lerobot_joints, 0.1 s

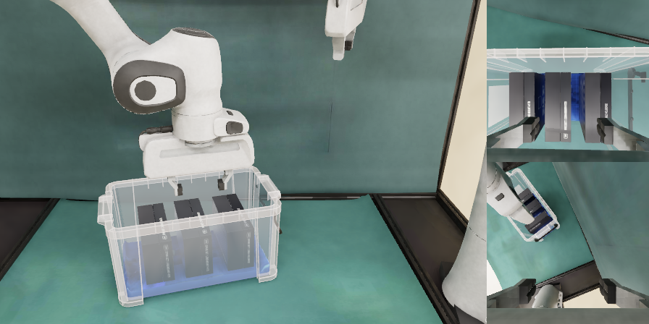R joints -14 -42 -14 -146 -10 105 33, 237 -234 411, 0 -1 -100, 92 -39 1, 78. L joints 7 2 -4 -146 2 148 -43, 136 37 174, 2 0 -100, 23 -97 0, 69. Camera -594 -30 563, 91 -2 -42, -2 -100 0
{"right_j1.pos": -13.7, "right_j2.pos": -42.3, "right_j3.pos": -14.2, "right_j4.pos": -146.5, "right_j5.pos": -10.5, "right_j6.pos": 104.6, "right_j7.pos": 32.8, "right_grip.pos": 100, "left_j1.pos": 6.8, "left_j2.pos": 1.9, "left_j3.pos": -3.7, "left_j4.pos": -146.2, "left_j5.pos": 2.2, "left_j6.pos": 148.3, "left_j7.pos": -43.0, "left_grip.pos": 89}

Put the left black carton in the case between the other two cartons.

{"right_j1.pos": -13.7, "right_j2.pos": -42.3, "right_j3.pos": -14.2, "right_j4.pos": -146.5, "right_j5.pos": -10.5, "right_j6.pos": 104.6, "right_j7.pos": 32.8, "right_grip.pos": 100, "left_j1.pos": 5.2, "left_j2.pos": -9.0, "left_j3.pos": -4.2, "left_j4.pos": -145.9, "left_j5.pos": -0.9, "left_j6.pos": 136.7, "left_j7.pos": -43.1, "left_grip.pos": 100}
